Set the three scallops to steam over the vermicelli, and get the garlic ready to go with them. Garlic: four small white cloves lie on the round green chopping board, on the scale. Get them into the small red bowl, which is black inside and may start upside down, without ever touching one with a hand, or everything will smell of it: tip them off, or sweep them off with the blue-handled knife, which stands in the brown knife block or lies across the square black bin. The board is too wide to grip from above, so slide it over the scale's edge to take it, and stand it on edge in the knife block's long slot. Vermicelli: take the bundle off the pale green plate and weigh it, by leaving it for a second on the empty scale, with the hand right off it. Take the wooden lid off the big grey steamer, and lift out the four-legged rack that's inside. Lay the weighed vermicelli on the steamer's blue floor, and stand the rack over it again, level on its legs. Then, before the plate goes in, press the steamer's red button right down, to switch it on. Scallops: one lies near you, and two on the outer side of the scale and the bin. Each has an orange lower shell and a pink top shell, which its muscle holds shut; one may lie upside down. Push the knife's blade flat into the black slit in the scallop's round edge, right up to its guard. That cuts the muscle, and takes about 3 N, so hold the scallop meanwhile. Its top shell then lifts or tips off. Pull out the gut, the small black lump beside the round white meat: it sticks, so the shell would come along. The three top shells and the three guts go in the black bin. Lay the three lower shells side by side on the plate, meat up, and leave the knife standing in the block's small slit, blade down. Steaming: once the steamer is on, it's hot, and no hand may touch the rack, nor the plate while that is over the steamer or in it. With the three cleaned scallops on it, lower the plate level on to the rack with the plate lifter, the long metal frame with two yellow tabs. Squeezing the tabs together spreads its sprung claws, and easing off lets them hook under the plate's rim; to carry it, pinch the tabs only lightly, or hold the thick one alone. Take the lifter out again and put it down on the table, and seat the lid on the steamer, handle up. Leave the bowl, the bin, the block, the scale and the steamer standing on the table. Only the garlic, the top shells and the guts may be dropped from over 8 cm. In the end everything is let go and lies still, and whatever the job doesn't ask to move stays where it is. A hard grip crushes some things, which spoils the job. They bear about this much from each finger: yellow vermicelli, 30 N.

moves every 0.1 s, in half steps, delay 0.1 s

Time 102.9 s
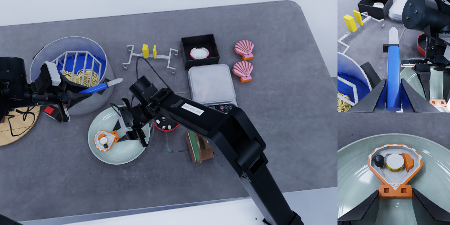C566 R455688313427560467459500591037 L443653333575555536543501410015

hold
R500500500500500500514
R500500500500500500514
R508474505500500500512
R515448508
R535418516500506500500
R548398525502510502500
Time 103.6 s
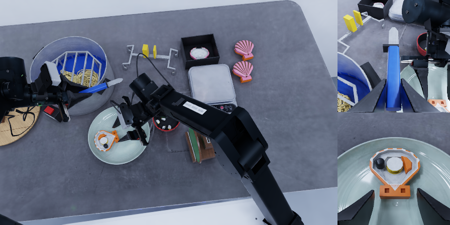C566 R457684314427560467460501591050 L443653333575555536543501410015

R581422549500530500500
R608456566496548498500
R624482583496562496500
R623484589500564496500
R622484587500564498500
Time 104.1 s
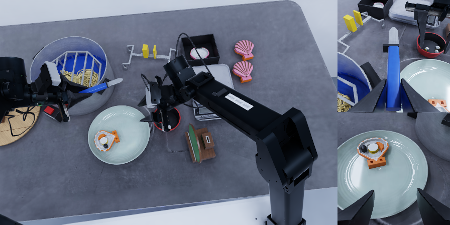C566 R479671328422561491490502600050 L443653333575555536543501410015

R622486583500566498500
R627492578500566498500
R629494572500566498500
R632500566500564498500
R632502562500564498500
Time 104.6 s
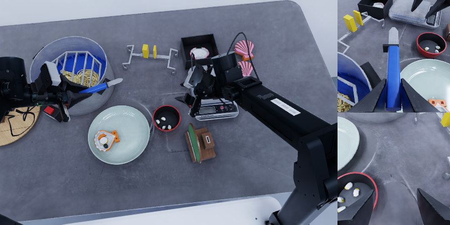C566 R510671345429564530541503591050 L443653333575555536543501410015

R633508554500562496500
R636510548500562496500
R638514543502562496500
R639514541502562498500
R635514538502560498500
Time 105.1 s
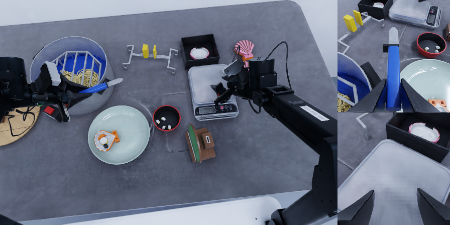C566 R542675356454567558580502560050 L443653333575555536543501410015

R635514538502560496500
R612512530502550496500
R590512523502540498500
R547504513502522498500
R519498506502510498500
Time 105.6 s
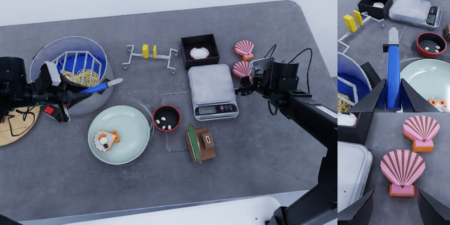C566 R568679362481567571597500526050 L443653333575555536543501410015

R506494503
R502494502
R502494502
R502494500
R502496500
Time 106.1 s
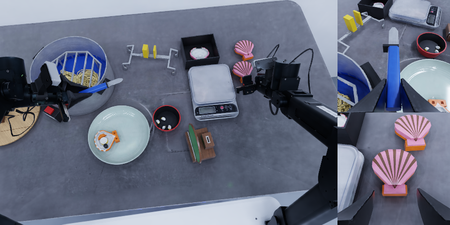C566 R569679362483567572597500523050 L443653333575555536543501410015

hold
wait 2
R497522508500500500506
R495544514500500500506
R494560515
R494558515
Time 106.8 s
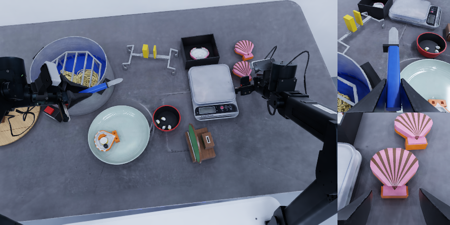C566 R569684364483567572597499523055 L443653333575555536543501410015

R497532514
R499512506
hold
hold
hold
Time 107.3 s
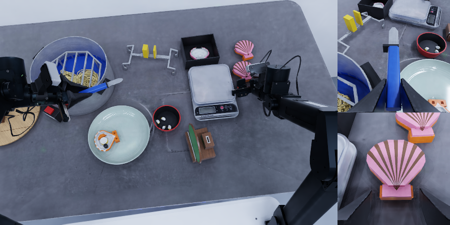C566 R568689366483567572597499523055 L443653333575555536543501410015

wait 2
R500502502500500500460
R498502500500500502460
R500502500500500502460
R498502500500500500463
R496502500500498500463
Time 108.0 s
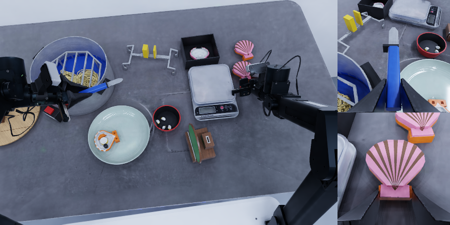C566 R568689366483567573597500523037 L443653333575555536543501410015

R500502500500500500463
R500476496 L526506487500510498490
R501450492 L549510471500520498490
R497414488500494500490 L581514458500532496490
R492392485502490500490 L597512454503536494490
R459408472502464500490 L589508473503526494490
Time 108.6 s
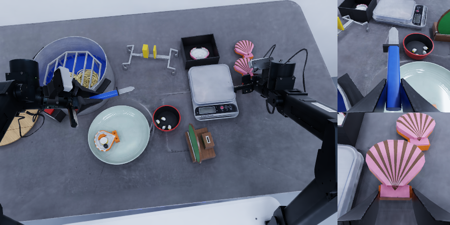C566 R568679364482567572597500524037 L453655328579555526531501405015

R430432459500440500490 L573504496500512496490
R409460450500422502490 L537500508
R405470450502418502490 L514504505
R400476451502416500490 L498506504
R399478451502414500490 L498506502
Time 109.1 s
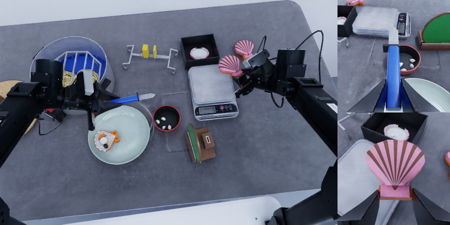C566 R552667357450566556575502566037 L464655326583553519522502402015

R401480447502414502490 L500506502
R403480444502414504490 L500506502
R404480442502414504490 L500504502
R404480440500414504490
R404480438500418504490
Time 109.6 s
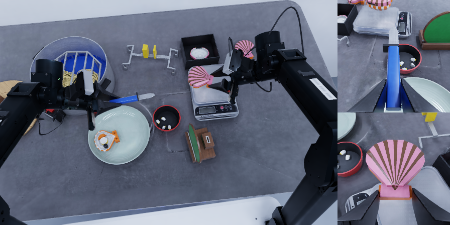C566 R529663348426566514519500598037 L464656326582553520523501403015

R404480436497424506490
R415482447497450506490
R428488458495476506490
R460488478496492504490
R485490492
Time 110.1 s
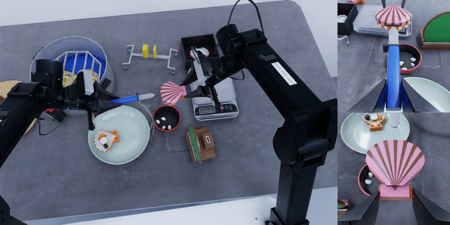C566 R509661339426566483477499597037 L464656326582553520523501403015

R498492496
R499496492494502503490
R499494492496500504490
R499494492
R499492494
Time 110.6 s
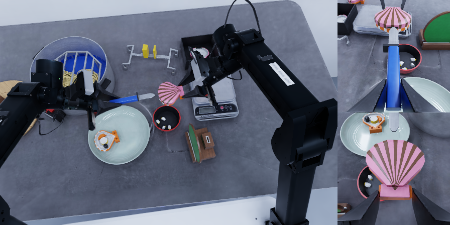C566 R508660339426565483478500597037 L464656326582553519523501403015

R498494496
R498494498
R500496498
hold
hold
